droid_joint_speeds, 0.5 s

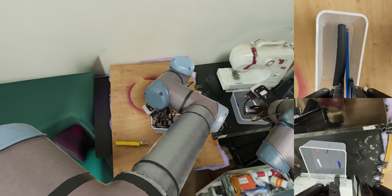R joints 39 -88 131 -163 -73 -37, 494 -472 175, 55 -19 -82, 17 98 -11, 29. L joints 45 -58 85 -102 -86 -125, 535 -107 81, -14 23 -96, -97 14 17, 12. Camera 189 5 785, 57 -10 -82, -17 -99 1

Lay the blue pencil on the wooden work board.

[0.00, 0.00, 0.00, 0.00, 0.00, 0.00, 0.66, 0.00, 0.00, 0.00, 0.00, 0.00, 0.00, 1.00]
